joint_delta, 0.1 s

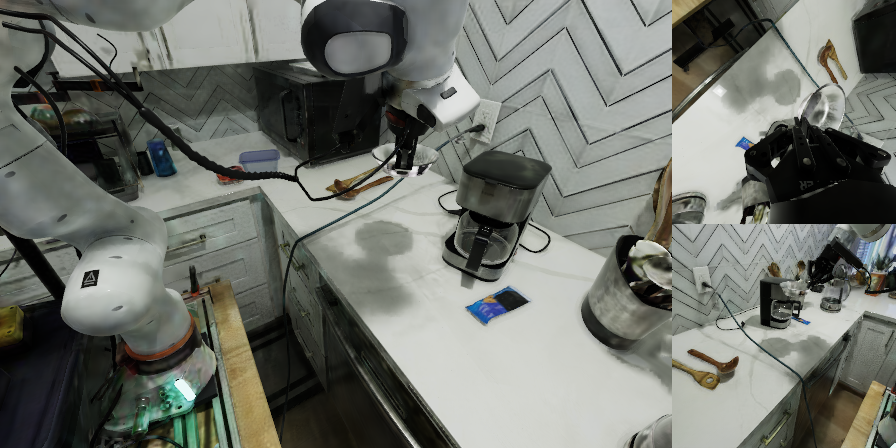R joints -10 -21 -11 -123 25 112 13, 496 -80 281, 30 37 -88, 58 67 47, 10. Camera 147 -484 516, 37 73 -58, 89 -46 -2

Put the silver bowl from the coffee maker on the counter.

R497433512417509540516490
